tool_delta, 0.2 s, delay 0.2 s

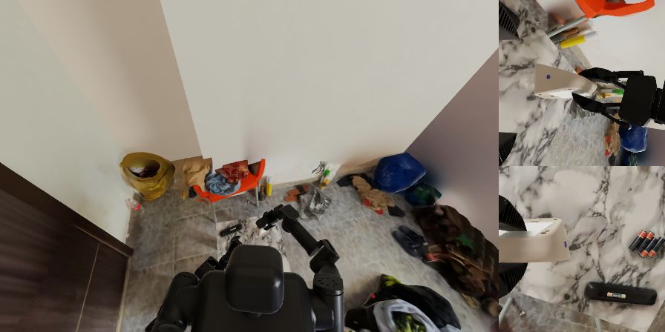R 104 1256 515, -27 96 3, -53 -18 83, 34. L -7 1219 393, 55 52 65, 74 5 -67, 94. Camera 1403, 0 77 63, 100 -1 0

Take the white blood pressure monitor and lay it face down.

R524462472510535492466 L523540564489503510500
